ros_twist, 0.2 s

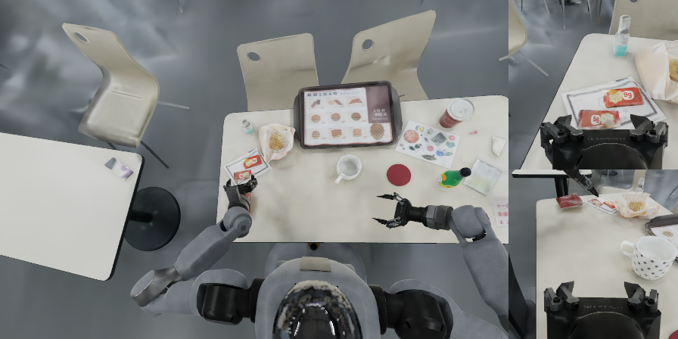R 275 -222 115, 20 76 -62, 97 -26 0, 80. L 401 303 55, 67 15 -72, 22 -98 0, 93. Camera 145 8 1314, 22 18 -96, 4 -98 -18

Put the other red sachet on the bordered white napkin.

right_twist: {linear: {x: 0.000, y: 0.000, z: 0.000}, angular: {x: 0.00, y: 0.00, z: 0.00}}
right_gripper: {position: 0.080}
left_twist: {linear: {x: -0.063, y: -0.014, z: 0.132}, angular: {x: 0.00, y: 0.00, z: 0.00}}
left_gripper: {position: 0.094}
